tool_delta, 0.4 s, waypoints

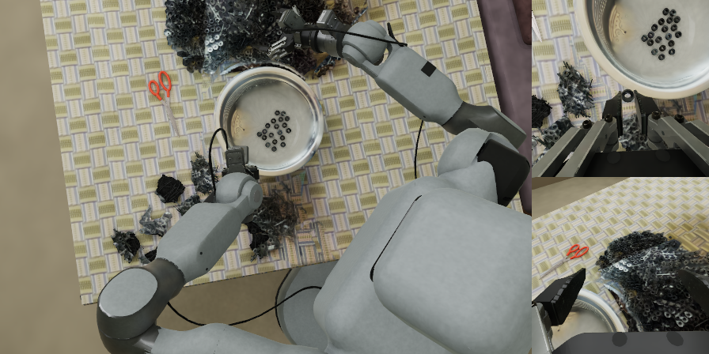R 4 1226 564, -75 56 37, 45 1 89, 100. L -52 1343 222, -1 95 32, 100 -1 7, 14. Camera 1482, 1 99 15, 100 -1 0

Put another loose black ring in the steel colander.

R500500500 L588536564498511508486
